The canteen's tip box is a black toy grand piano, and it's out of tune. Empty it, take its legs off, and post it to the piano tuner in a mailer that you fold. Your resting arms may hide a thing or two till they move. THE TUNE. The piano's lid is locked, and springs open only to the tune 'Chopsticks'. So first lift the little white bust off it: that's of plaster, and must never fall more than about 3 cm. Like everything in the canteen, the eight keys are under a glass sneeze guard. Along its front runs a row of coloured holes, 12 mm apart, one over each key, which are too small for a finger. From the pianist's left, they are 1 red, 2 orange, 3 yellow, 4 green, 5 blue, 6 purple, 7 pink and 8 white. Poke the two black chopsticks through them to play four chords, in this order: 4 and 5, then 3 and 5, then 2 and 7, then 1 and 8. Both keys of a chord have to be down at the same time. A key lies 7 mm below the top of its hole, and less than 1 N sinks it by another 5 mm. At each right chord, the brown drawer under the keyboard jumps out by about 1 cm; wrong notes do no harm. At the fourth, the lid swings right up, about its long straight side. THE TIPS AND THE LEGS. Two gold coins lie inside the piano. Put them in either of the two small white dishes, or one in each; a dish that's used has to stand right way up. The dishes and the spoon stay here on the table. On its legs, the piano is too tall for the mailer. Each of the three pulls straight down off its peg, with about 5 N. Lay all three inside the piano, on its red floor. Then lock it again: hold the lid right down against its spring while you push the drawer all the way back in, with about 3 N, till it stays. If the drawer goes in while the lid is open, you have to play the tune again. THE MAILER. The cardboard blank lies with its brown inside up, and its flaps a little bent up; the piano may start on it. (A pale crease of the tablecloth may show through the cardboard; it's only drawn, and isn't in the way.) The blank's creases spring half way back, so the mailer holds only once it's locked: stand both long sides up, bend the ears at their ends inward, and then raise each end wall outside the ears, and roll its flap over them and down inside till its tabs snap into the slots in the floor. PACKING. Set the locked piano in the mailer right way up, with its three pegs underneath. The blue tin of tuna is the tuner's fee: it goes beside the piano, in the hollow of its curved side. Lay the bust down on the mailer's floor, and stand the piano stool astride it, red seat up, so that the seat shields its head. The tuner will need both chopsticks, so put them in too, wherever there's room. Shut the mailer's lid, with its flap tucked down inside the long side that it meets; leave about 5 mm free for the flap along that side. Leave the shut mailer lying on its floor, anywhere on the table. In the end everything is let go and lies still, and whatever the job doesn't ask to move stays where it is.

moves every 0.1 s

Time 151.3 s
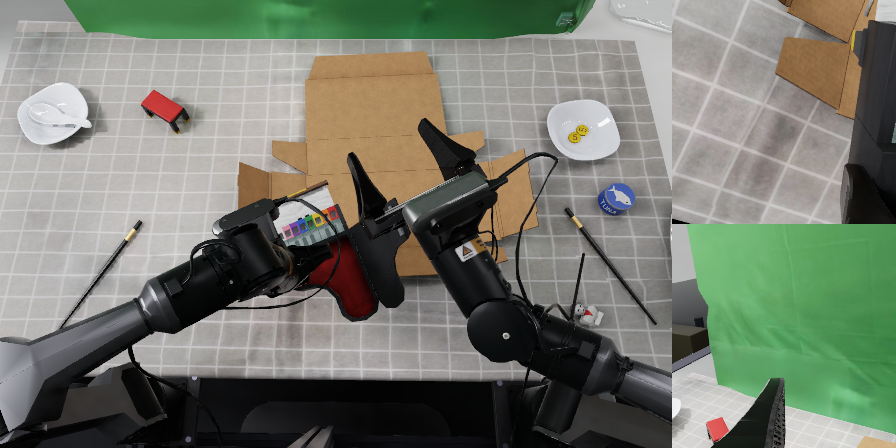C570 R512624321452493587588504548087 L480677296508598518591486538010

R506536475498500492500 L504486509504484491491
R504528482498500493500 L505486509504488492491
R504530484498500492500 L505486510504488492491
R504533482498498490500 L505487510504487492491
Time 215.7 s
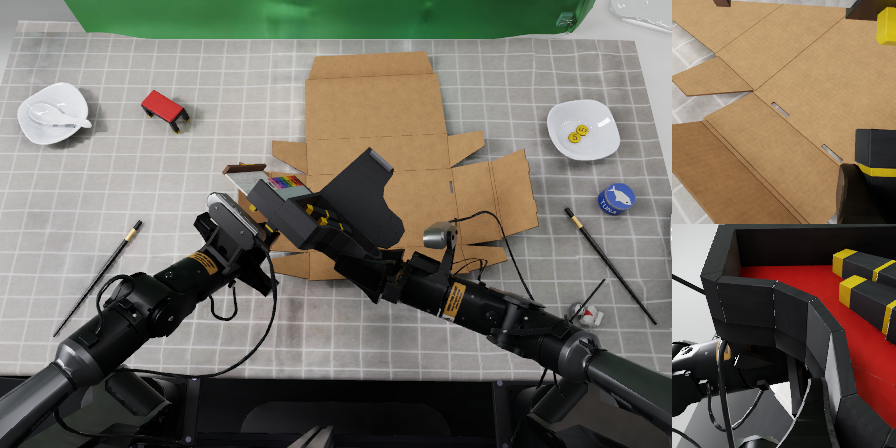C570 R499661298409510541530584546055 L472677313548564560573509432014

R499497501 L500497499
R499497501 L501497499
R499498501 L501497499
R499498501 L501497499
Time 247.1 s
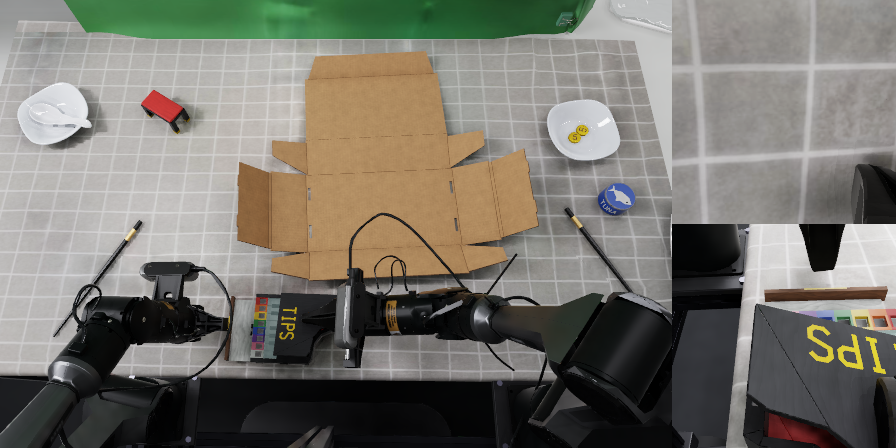C570 R485695284410543504504499600000 L442707282518598510598482496000

R506517504501501495500 L505506497
R505518503501501495500 L506506497499499502500
R505518503500501495500 L505505498
R505515503500501495500 L503505498
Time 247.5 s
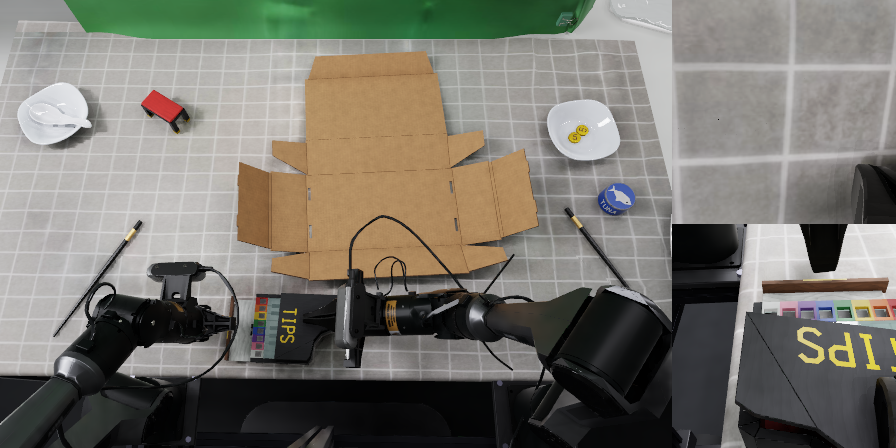C570 R485697284410543504504499600000 L444708282518598510598482498000

R505513502500501495500 L500504497
R505511503501502495500 L498504497
R506511503501501495500 L498504496
R506511502500501495500 L498504497
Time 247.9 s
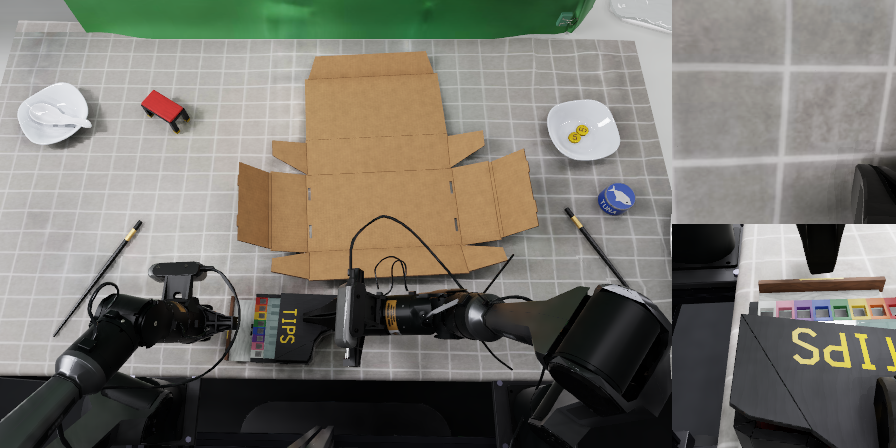C570 R485697285410543504504499600000 L445708283518598510598482498000

R505511501500501495500 L497504497
R505511501500501495500 L497504497
R505511501500501495500 L497504496
R505511501500500495500 L497503496
R505511500500500495500 L497504497
R505511500500500495500 L497504497
R505511501500501495500 L497504496
R505511501500501495500 L498503496
R505511500500500495500 L497504496
R505511500500500495500 L497504497
R505512500500500495500 L497504496
R504512501500500496500 L497503496
R504512500500500496500 L497503497
R504512501501500496500 L497504497
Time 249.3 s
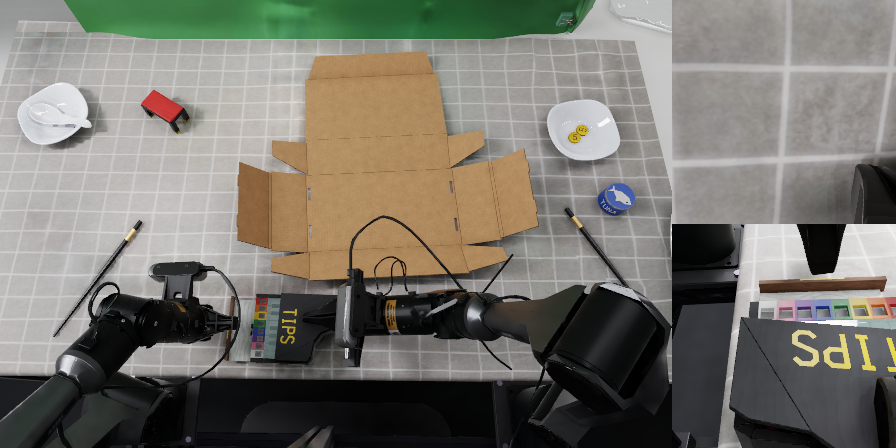C570 R485698284410542504504500600000 L445708283518598510598482498000

R504512501501501496500 L497504496
R504512501500501497500 L498503496
R503512501500501497500 L498503496
R503512500500500496500 L497504497
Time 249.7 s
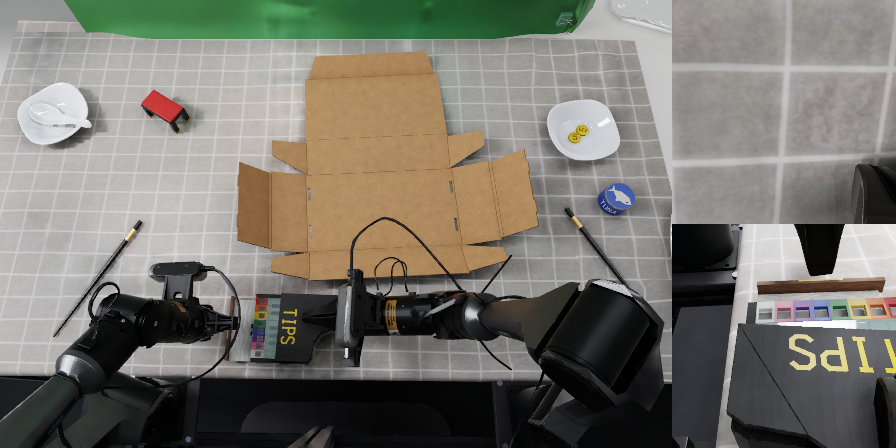C570 R484698285409541505505500600000 L445708283518598510598482498000

R504511500500500496500 L497504497
R504510500500500496500 L497503496
R504510500500500496500 L497503496
R504511500501500495500 L497504496
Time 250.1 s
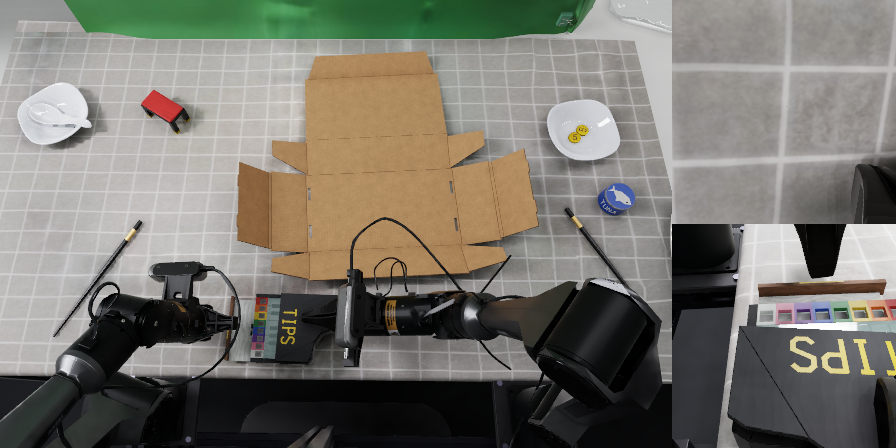C570 R484698285409540504505500600000 L445708283518598510598482498000

R504511501501500495500 L497504496
R505511501501500495500 L497503496
R505511500500500495500 L497504496
R504511500500500495500 L497504497
R504511501500500495500 L497503497
R505511501500500495500 L497503496
R505511501500500495500 L498504496
R504511501500501495500 L498504496
R504511501500501495500 L497503496
R504511500500500495500 L497503496
R504512500500500496500 L497504496
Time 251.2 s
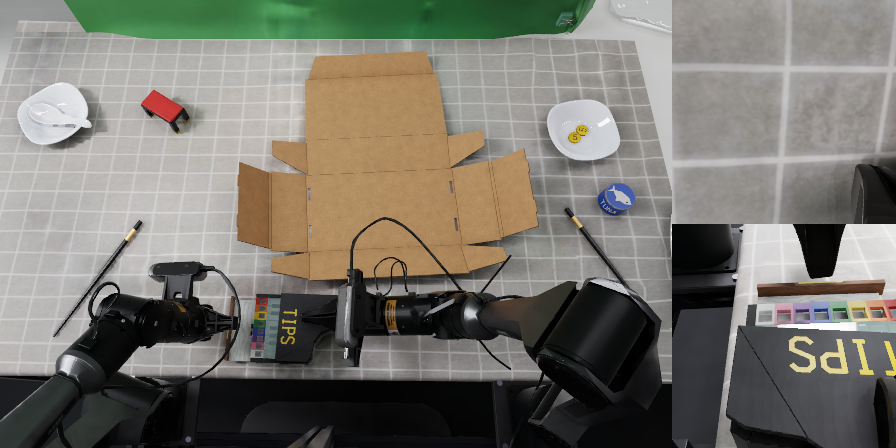C570 R484698285409540505505499600000 L445708283518598510598482498000

R504512500500500496500 L497504496
R503512500500500496500 L497504496
R503512501500500496500 L497503496
R503512501500500496500 L497504496
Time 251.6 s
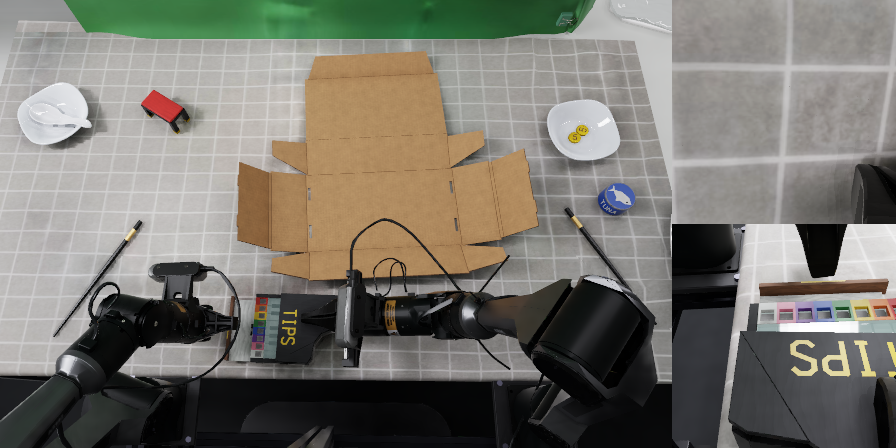C570 R484699284408540504504500600000 L445708282518598510598482498000

R503511501501500497500 L498503497
R503511501501501497500 L498503497
R503511501501501496500 L498503497
R504511501500500496500 L498503497
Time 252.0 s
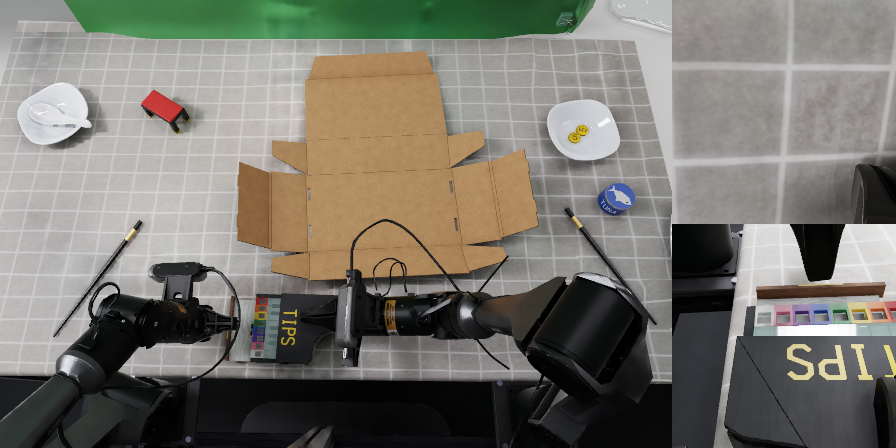C570 R484699285408538505505500600000 L445708282518598510598482498000

R504511501500500495500 L498503497
R504511499500500495500 L498503497
R504511500500500495500 L499502498
R504511500500500495500
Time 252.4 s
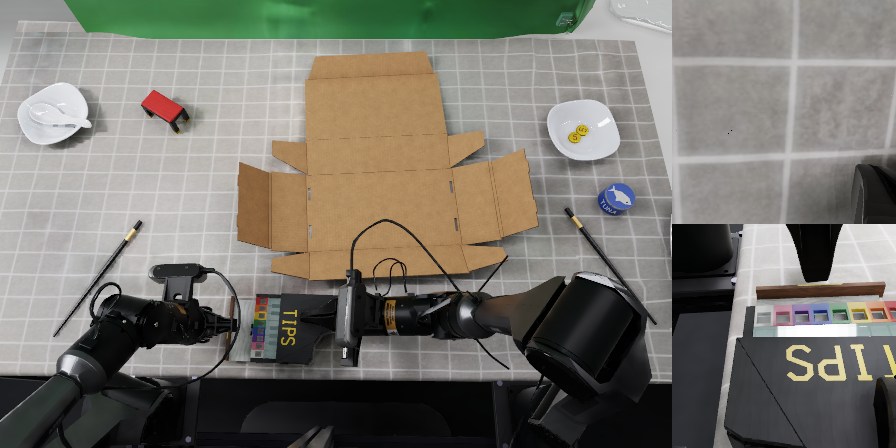C570 R484699285408538505505500600000 L444709282517598509599483497000

R504511499500500495500
R504511499500500495500
R504511499500500495500
R504511500500500495500
R504511500500500495500
R504510500500500495500
R504510500500500496500
R504510500500500496500
R504510499500500496500
R504509500500500496500
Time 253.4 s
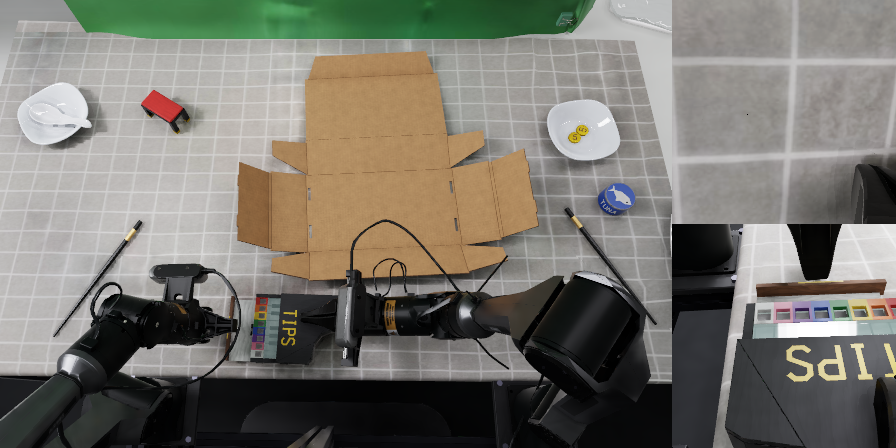C570 R484699285408539505505500600000 L444709282517598509599484497000

R504509500500500496500
R504509500500500496500
R504509500500500496500
R504509500500500496500
R503508500500500496500
R503508500500500496500
R503507500500500496500
R503507500500500496500
R503507500500500496500
R503507500500500497500
R503507500500500497500
R503506500
R503506500500500497500
R503506500500500497500
R503506500
R503506500
R502506500
R502506500
R502505500
R502505500
R502505500
R502510500 L508500500
R501514500500500499500 L516500499
R501513500 L522499500
R501512500 L524498502
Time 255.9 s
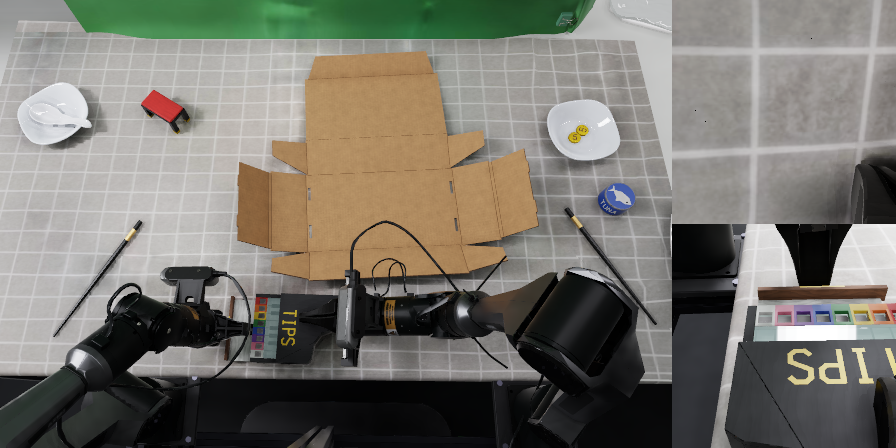C570 R483699285407536504504498600000 L448709281516598508599484496000

R503513500499501497500 L524498503
R503513500499501496500 L523498503
R503513500499501496500 L517498503
R503513500499501496500 L517497503
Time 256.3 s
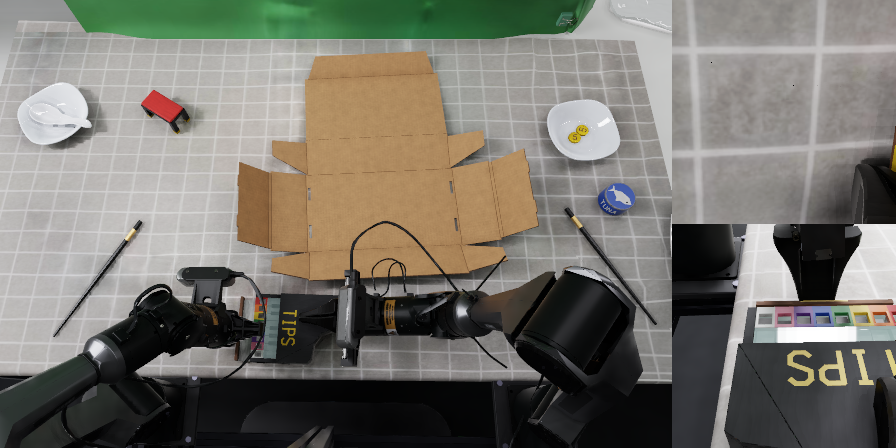C570 R483699285407536504504498600000 L454710280515599508599486496000

R503513500499501496500 L517497503
R503513500499501496500 L515497504
R504513500499501496500 L514497504501500497500
R504513500499501496500 L513497503
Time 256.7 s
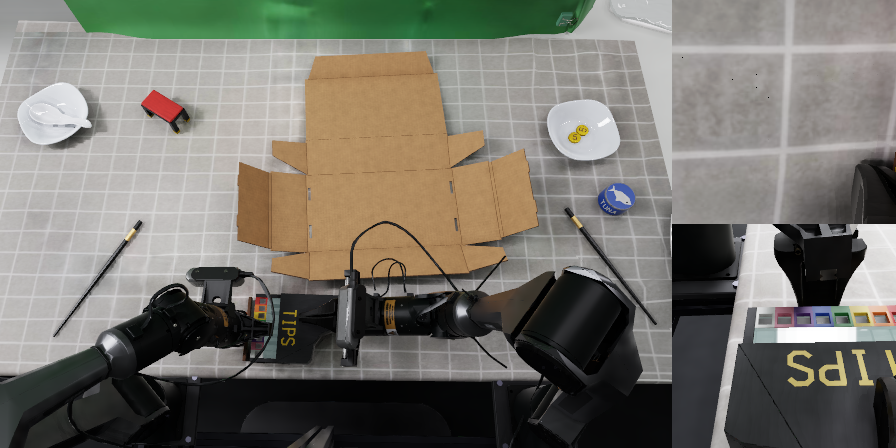C570 R483699285407535504504498600000 L457710280514599507599486496000

R503513500499501496500 L512497503
R503513500498501495500 L513497503
R504514500498501495500 L514497503
R504514500498501496500 L514497503
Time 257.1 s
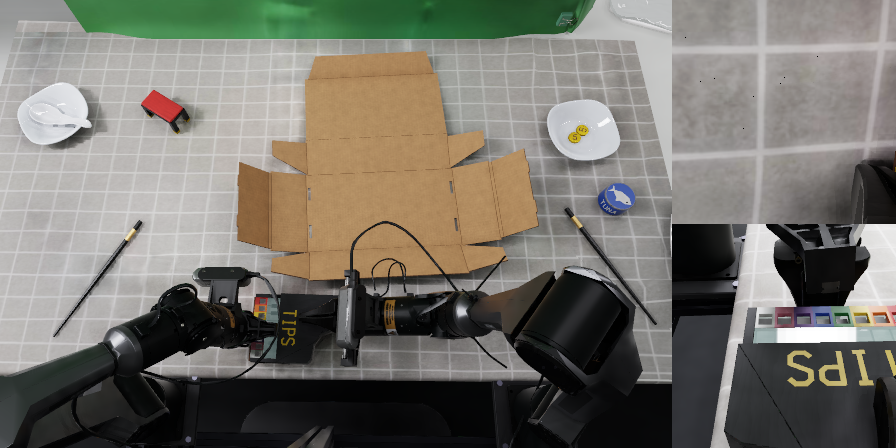C570 R483699285407535504504498600000 L459710280514599507599486496000

R503513500498501496500 L511497503
R504513500498501495500 L508496503
R504513500499501495500 L508496503501499498500
R504514500498501495500 L508496503501499497500
